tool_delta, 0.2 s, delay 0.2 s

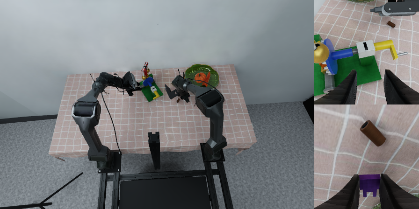R 167 964 561, 31 94 15, -37 -2 93, 23. L -127 848 564, 74 64 22, 29 0 -96, 29. Camera 1011, -2 89 46, 100 2 0

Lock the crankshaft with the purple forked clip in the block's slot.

R491498473501500498477 L500500500500500500501
